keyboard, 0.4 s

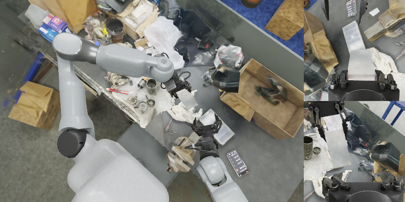R 256 989 184, 11 62 78, 92 -35 15, 89. L 165 1008 295, 47 87 -13, -85 41 -34, 60. Camera 1322, 0 97 25, 100 0 0

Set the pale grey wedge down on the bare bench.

R> a5 r3 w9 q1 l1 L> d34 r7 s9 i1 e5 j1 x16
